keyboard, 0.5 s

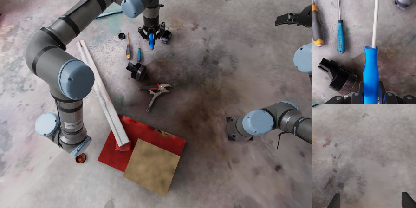R 530 629 519, -2 88 48, 100 2 1, 88. L -29 865 595, -1 97 -24, 100 2 4, 24. Camera 1060, -1 96 27, 100 1 0

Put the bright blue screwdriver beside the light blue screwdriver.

L> x24
